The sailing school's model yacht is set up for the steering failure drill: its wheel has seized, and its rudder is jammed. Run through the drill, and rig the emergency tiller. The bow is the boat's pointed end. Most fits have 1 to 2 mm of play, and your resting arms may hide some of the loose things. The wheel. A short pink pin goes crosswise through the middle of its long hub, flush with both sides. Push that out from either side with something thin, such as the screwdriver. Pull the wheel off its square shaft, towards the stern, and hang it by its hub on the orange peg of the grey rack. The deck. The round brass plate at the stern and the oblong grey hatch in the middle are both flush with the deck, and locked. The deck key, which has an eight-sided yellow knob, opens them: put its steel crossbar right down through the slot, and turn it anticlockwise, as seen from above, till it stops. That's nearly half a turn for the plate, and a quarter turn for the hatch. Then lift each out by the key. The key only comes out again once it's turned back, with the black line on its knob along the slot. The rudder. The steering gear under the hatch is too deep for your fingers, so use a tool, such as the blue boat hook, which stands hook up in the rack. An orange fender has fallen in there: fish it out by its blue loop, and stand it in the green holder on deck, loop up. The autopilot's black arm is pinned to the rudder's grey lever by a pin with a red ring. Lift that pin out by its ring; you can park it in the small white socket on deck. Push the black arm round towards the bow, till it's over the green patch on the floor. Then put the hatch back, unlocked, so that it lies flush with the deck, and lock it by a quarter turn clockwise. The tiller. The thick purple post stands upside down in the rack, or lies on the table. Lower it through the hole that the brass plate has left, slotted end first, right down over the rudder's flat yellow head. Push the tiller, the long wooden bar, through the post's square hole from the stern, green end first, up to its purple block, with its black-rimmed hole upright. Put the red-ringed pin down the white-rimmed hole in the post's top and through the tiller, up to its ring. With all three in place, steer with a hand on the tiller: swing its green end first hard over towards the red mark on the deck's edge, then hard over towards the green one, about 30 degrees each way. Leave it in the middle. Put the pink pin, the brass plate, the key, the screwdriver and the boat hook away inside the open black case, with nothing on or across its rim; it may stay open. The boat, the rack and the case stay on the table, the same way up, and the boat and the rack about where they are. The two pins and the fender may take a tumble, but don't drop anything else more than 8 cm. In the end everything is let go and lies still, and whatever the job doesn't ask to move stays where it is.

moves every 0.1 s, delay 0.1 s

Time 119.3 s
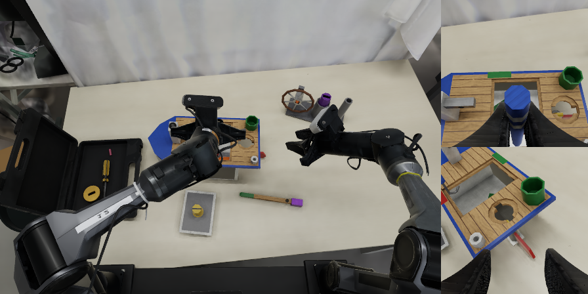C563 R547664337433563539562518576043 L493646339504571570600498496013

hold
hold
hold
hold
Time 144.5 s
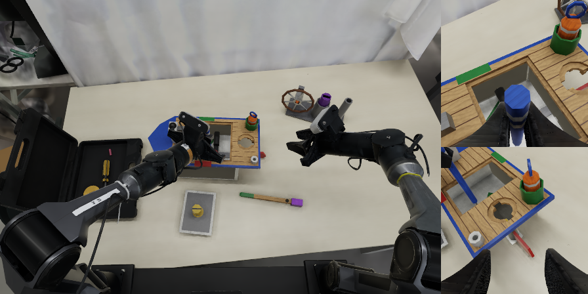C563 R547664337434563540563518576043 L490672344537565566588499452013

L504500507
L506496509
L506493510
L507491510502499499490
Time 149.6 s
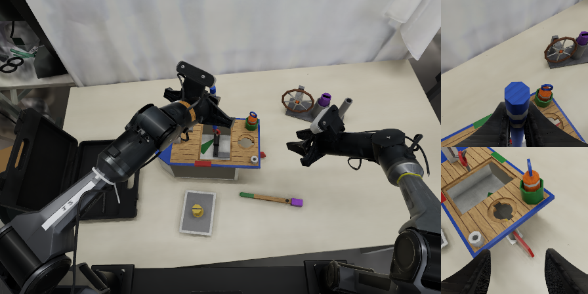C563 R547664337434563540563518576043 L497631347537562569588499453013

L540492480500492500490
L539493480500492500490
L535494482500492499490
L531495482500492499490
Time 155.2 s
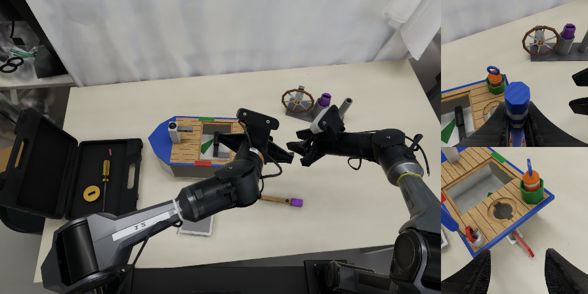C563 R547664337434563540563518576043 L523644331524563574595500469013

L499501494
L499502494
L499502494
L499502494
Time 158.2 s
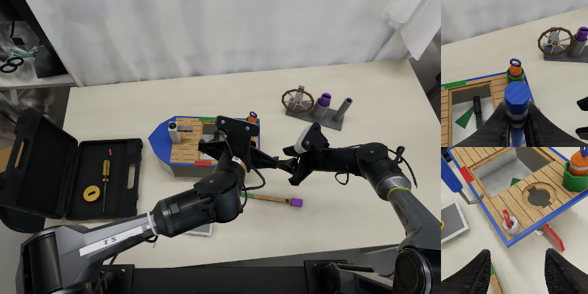C563 R537670324432567531554516583043 L510638326518561577597499478013

R459521458503487495500 L466492521499490501490
R459521459502487495500 L475498526499491501490
R459521459502487495500 L482503530499492501490
R458522464503487495500 L492508536499494500490
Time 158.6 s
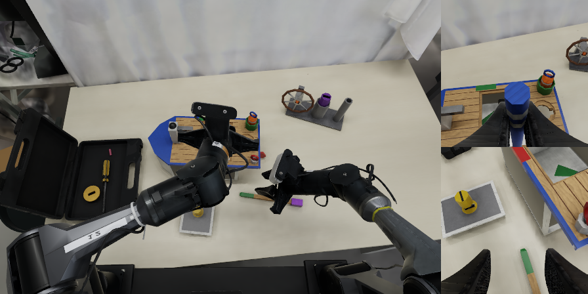C563 R523678308432570521540512591043 L499635333509561578599499489013

R457522468503487495500 L500514540499495500490
R454522478503486494500 L507519543499497500490
R452524485503486493500 L510520545499498500490
R448524497504485493500 L510523539500498499490
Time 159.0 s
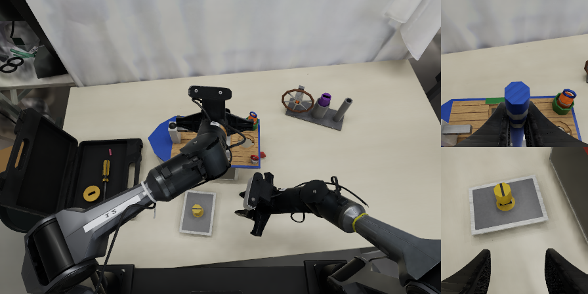C563 R507686296434575510523508597043 L497639347502562578600500497013

R445522506505485493500 L509527532
R449520511505486494500 L507533520
R454518512505488494500 L506536513
R470513508504491496500 L504541507
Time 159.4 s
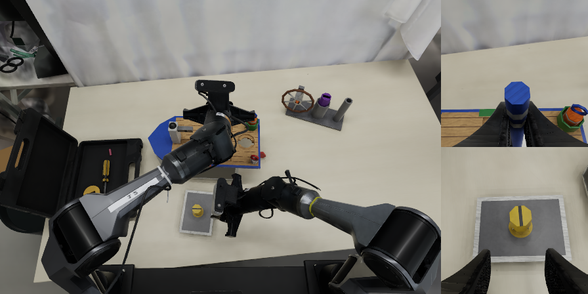C563 R492692297437578504509503600043 L498647354502562578600499498013

R483509505502495497500 L503545505
R492505502501497498500 L503546504
R496503502 L503545504
R497502501 L503543504
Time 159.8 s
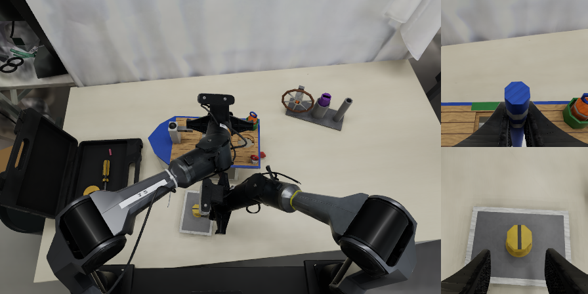C563 R487695298440580502504501600043 L499659355502562579600499498013

R498502501 L502542503
R498502501 L501533502
R498502501 L501525502
R498501500 L500515502
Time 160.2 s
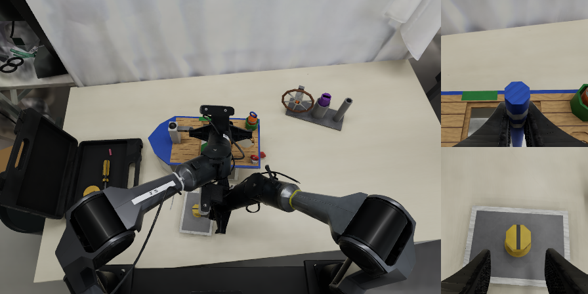C563 R486695298440580502503500600043 L499670355502561579600499498013

L500511501
L499509501
L499509501
L499509501
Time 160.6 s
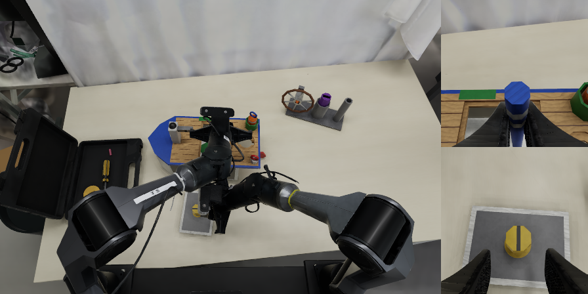C563 R486695298440580501502500600043 L499671355502561579600499498013

L499509501
L499508501
L499505501
L499502501
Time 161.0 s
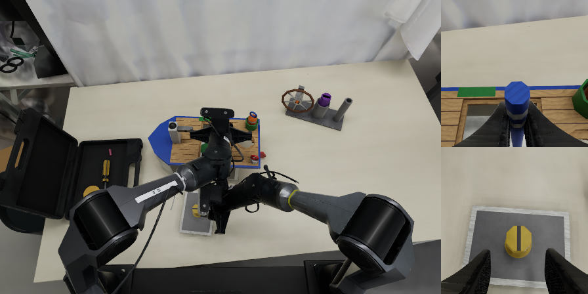C563 R486695298440580501502500600043 L499673355502562579600499498013

hold
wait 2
R498503501 L499500500
R495506501 L498500500
R490512501500501501500 L495500501
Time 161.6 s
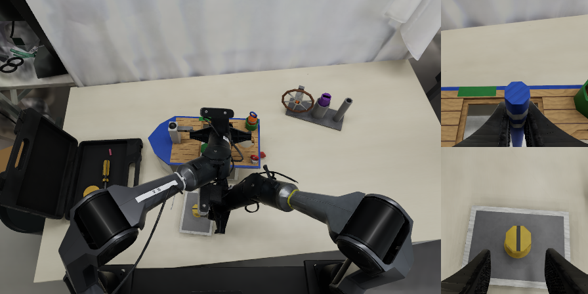C563 R486696298441581501502500600043 L499673355502562578600499498013

R485517501 L493499501
R483518502500501502500 L492497501
R484517502 L491495501
R488512502500501502500 L491493502
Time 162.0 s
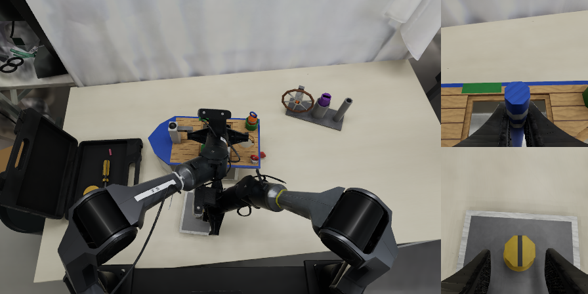C563 R481702298440580501503501600043 L497675356503563578600499497013

R491508502 L490493502
R495503502 L489493502
R497501501 L488494503501499501490
L487494503
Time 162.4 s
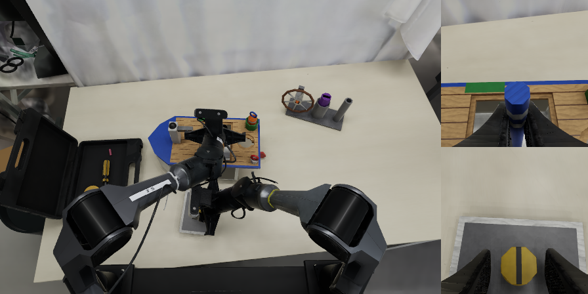C563 R479705298440580502504501600043 L495675355504563578600498497013

L487494503
L488493503
L490493503
L493493502
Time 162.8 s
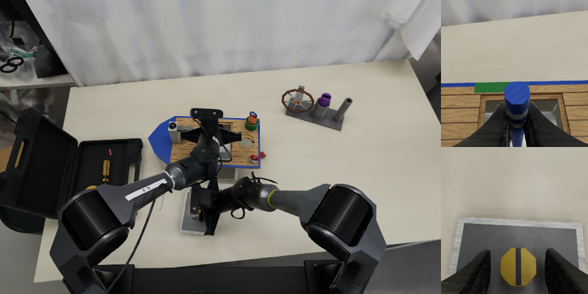C563 R479705299440580502504501600043 L493675356503563577600498497012

L495493502
R500499499500500501460 L496493501
R500499499500500501460 L497492501
R500500499500500500472 L497492502
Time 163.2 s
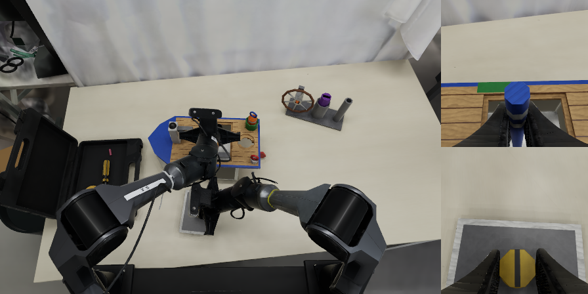C563 R479705299439579502504500600027 L492675356503563577600499497012

R501501499499500500475 L497493502
R501501499499500500475 L497493501
R501501499499499500475 L498495501
L499499501
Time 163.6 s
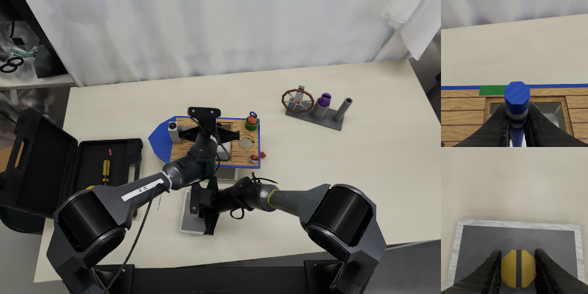C563 R479704299439579502504500600026 L491673356504562578600498497012

R500500498 L499502501
L499502500
hold
hold
